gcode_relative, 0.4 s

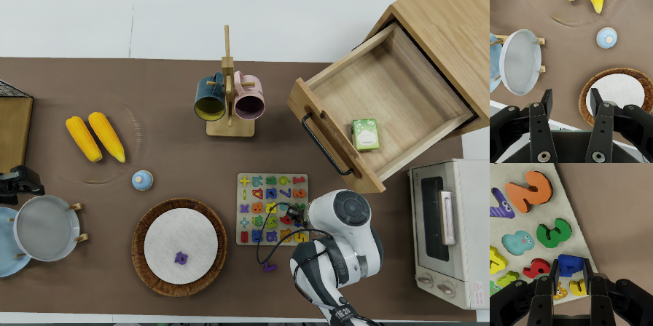R 421 -191 24, -15 7 -99, -40 -92 0, 32. L 493 406 349, -10 0 -99, 35 -93 -4, 47. Camera 481 -15 859, 15 0 -99, 1 -100 0

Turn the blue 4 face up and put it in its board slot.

T1 G91 G1 X-7.2 Y3.1 Z1.6 A0.2 B0.5 C0.0 S0.0
T2 G91 G1 X-38.5 Y-51.8 Z-71.5 A2.0 B-1.9 C-1.5 S47.3
